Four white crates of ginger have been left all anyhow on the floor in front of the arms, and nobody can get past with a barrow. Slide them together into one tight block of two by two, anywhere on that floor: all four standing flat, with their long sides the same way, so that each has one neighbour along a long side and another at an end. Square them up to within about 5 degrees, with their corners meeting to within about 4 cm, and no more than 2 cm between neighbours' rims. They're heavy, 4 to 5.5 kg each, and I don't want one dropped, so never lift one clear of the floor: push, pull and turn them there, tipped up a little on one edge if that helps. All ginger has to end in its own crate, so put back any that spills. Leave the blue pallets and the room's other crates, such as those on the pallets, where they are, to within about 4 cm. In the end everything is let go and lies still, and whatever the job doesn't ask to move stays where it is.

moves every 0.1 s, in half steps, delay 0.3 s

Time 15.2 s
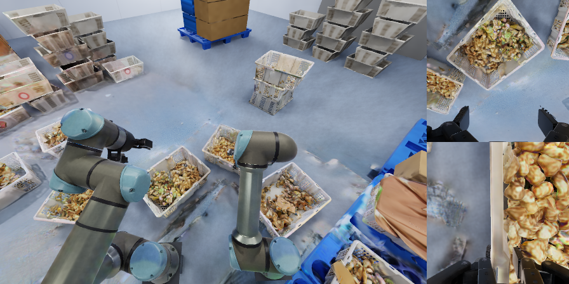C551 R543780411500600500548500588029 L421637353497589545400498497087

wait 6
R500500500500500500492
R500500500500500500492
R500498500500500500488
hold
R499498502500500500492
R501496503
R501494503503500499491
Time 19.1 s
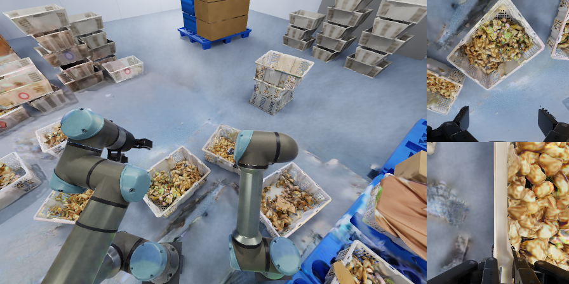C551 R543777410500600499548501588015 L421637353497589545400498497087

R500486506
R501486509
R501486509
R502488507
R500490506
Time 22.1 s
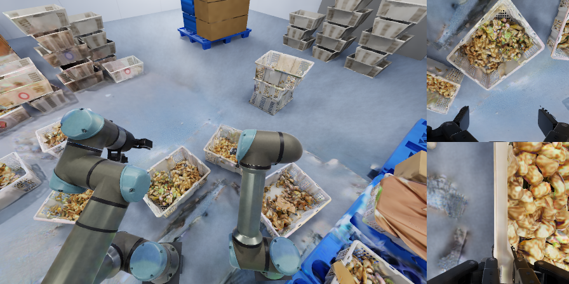C551 R547775410500600500545500589015 L421637353497589545400498497087

R517498499500496500490
R517498499
R519498500500496500490
R520500498
R517500499500496500490
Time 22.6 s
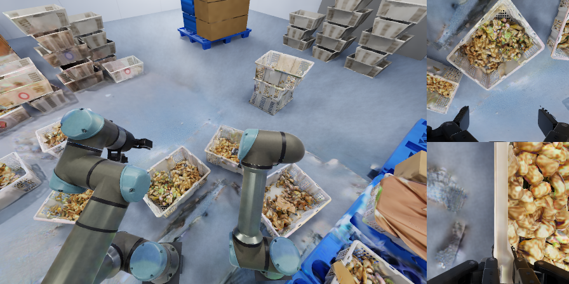C551 R551774409500600500543500590015 L421637353497589545400498497087

R517500499
R517498499501496498490
R519498500501496498490
R519498500
R518498502500496500490
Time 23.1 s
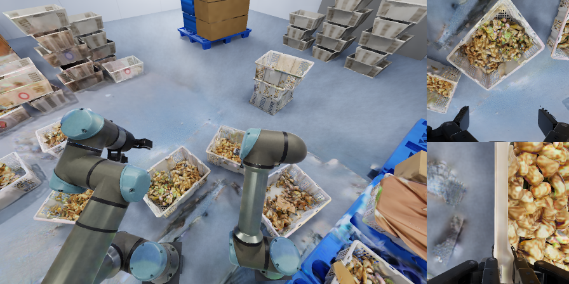C551 R554774409499600500540500592015 L421637353497589545400498497087

R518498502
R518498502500496500490
R518498502
R518498502500496500490
R518500504
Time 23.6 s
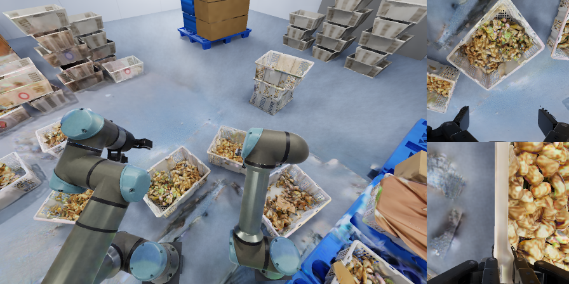C551 R557774409500600500537500593015 L421637353497589545400498497087

R518500504501496498490
R518500504501496498490
R518500502
R518500502500496500490
R516500501
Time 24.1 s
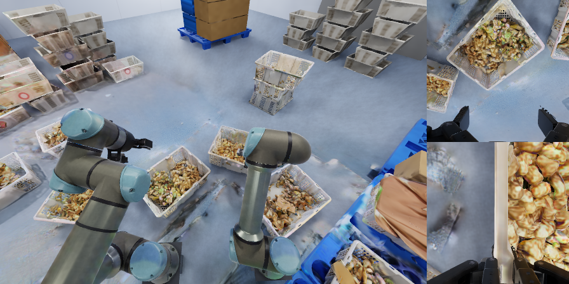C551 R561774409500600500535500594015 L421637353497589545400498497087

R518500502500496500490
R518500504
R518500504500496500490
R518500504
R518500502500496500490
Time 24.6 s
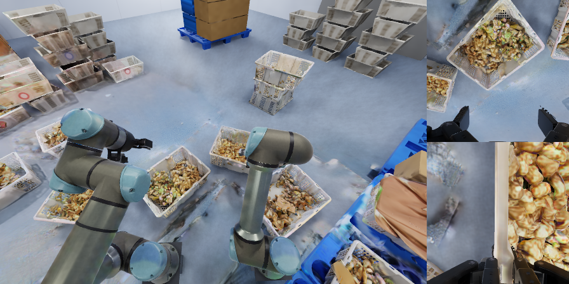C551 R564774410500600500532500595015 L421637353497589545400498497087

R518500504501496498490
R518502504499496497490
R518502504501496498490
R516502501
R516502501500496500490
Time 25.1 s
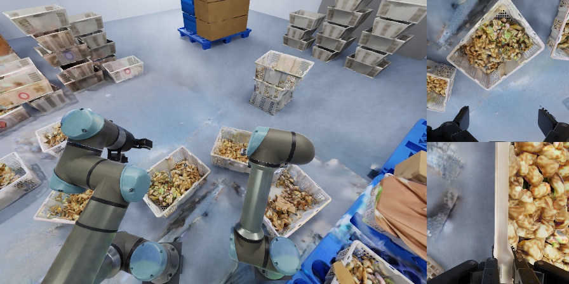C551 R567774410500600500529500596015 L421637353497589545400498497087

R516502503
R518500504498496499490
R516502503
R516502501500496500490
R516502501
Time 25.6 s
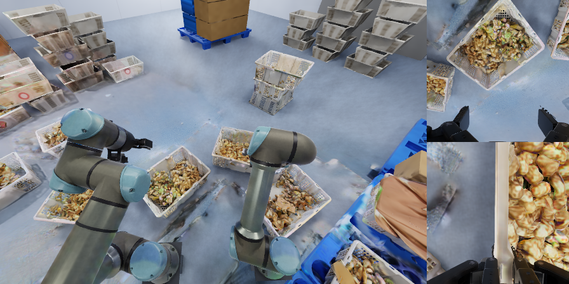C551 R570774411500600500526500596015 L421637353497589545400498497087

R518502502500496500490
R516502503
R516502503500496500490
R516502503
R516502503500496500490
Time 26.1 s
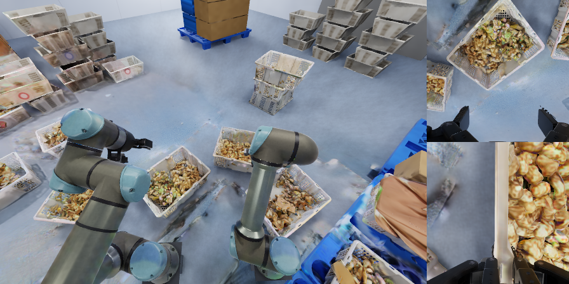C551 R574773411500600500523500597015 L421637353497589545400498497087

R516502503
R516502503500496500490
R516502503500496500490
R516502503
R516502503498496499490
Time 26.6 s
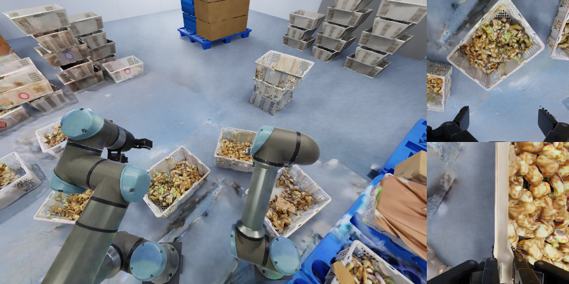C551 R576773412499600500521500598015 L421637353497589545400498497087

R516502503
R516502503501496498490
R514504502
R510504501
R510502501498498499490
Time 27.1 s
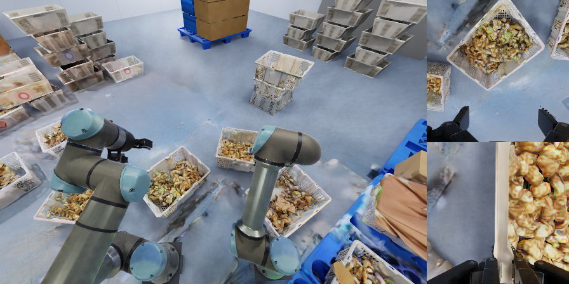C551 R579773413499600500518500598015 L421637353497589545400498497087

R510502501
R512502502
R510504501500498500490
R512502502
R510502501
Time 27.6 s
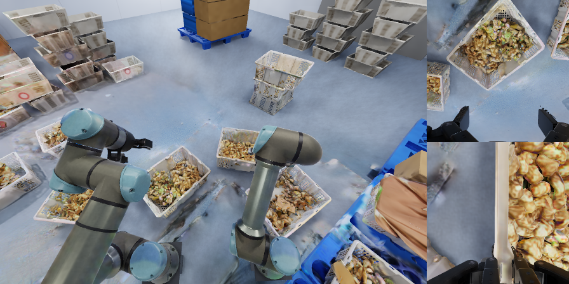C551 R581773413500600500517500599015 L421637353497589545400498497087

R508502503
R508502503500498500490
R509502503
R508502501
R508502503
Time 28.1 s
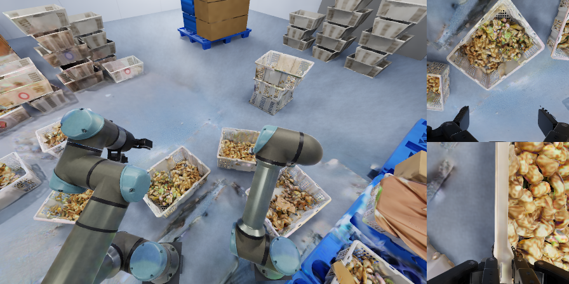C551 R582773414500600500516500599015 L421637353497589545400498497087

R506502500
R508502503500498500490
R508502501
R509502503
R508502503
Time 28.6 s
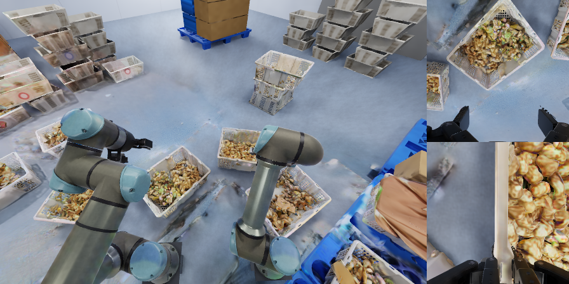C551 R583773414499600500515500599015 L421637353497589545400498497087

R508502503498498499490
R506502500
R504502499
R503504499
R503504499
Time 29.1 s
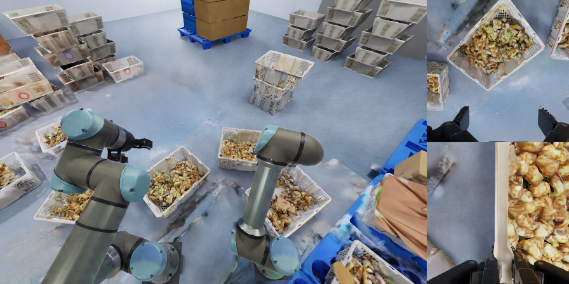C551 R584773414499600500513500599015 L421637353497589545400498497087

R503504499
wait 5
R504500501501502498490
R506500502501504498490
R508500503
R508502501
R510502501500498500490
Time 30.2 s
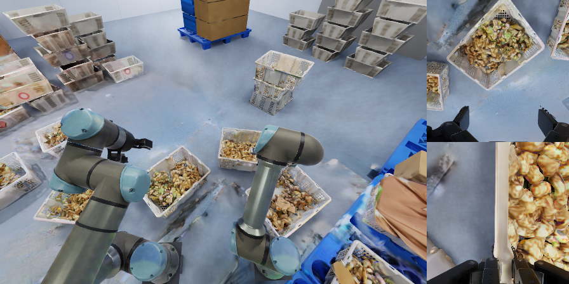C551 R585773414500600500514500599015 L421637353497589545400498497087

R511502504
R511502504
R511502504500498500490
R511500504
R513500504500496500490
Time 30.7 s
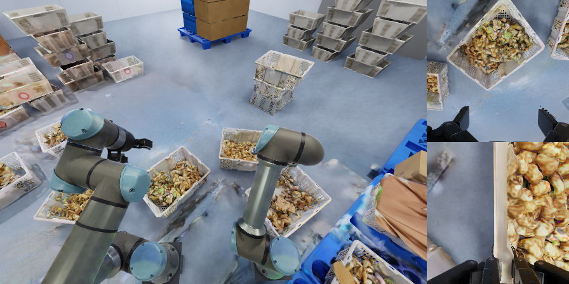C551 R586774415500600500514500599015 L421637353497589545400498497087

R513500504
R513500504500496500490
R511500504
R511500504
R511500504500498500490
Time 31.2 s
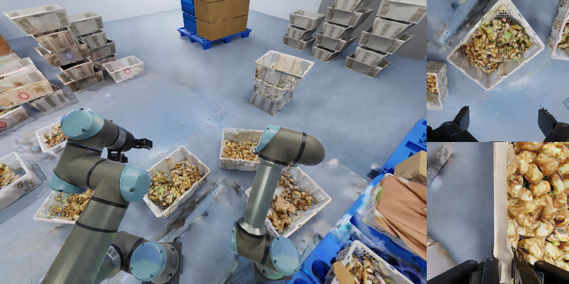C551 R589774415500600500511500599015 L421637353497589545400498497087

R513500506
R513500506500496500490
R511500506
R511500504500496500490
R511500504
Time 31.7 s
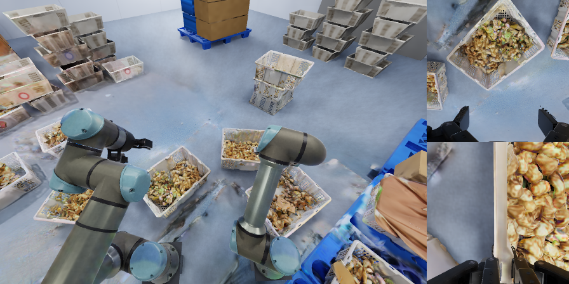C551 R591774416500600500509500600015 L421637353497589545400498497087

R513500504
R511500506500498500490
R511500506
R511500506500496500490
R511500506
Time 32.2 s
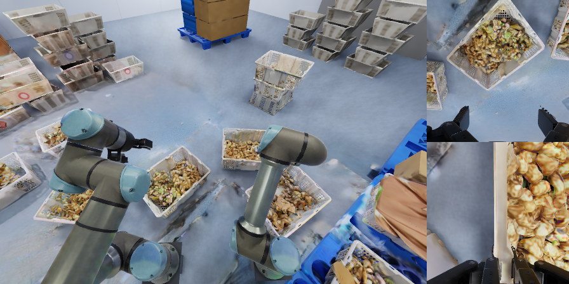C551 R594774417500600500507500600015 L421637353497589545400498497087

R513500504500496500490
R513500504
R513500506
R511500506500498500490
R511500506
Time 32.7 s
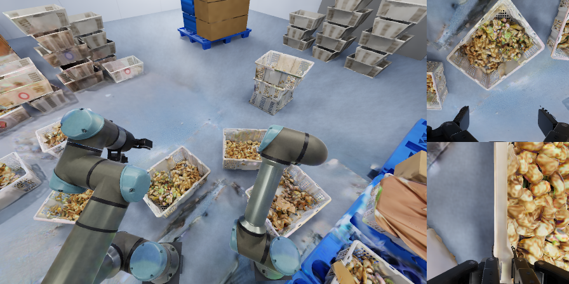C551 R596773418500600500505500600015 L421637353497589545400498497087

R511500506500496500490
R513500506
R513500506500496500490
R511500506
R511500506
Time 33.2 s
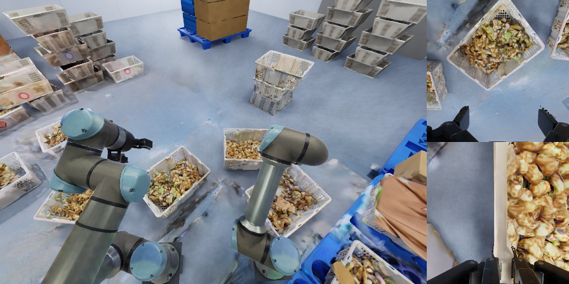C551 R598773419500600500503500600015 L421637353497589545400498497087

R511500506500498500490
R511500506
R511500506500496500490
R511500506
R513498506500496500490
